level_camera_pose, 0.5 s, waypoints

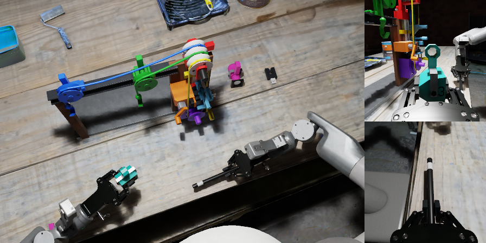R 142 1022 263, -81 50 -32, -39 -3 92, 11. L -156 903 213, 76 -23 61, 63 1 -77, 37. Camera 1067, 0 92 39, 100 0 0
R536756316419550468461497592011 L461726303576477561563501423037

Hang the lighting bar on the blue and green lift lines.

R524740318413543475458463583000 L461726303576477561563501423000
